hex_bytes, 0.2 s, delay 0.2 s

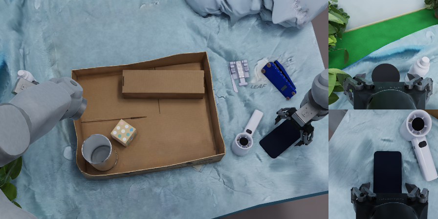R 385 1247 357, -15 98 -12, -62 1 79, 86. L -421 1104 398, -62 76 21, 32 0 95, 101. Camera 1261, 0 94 33, 100 0 0

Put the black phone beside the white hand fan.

80E7F375180B801806164800800800800800800000
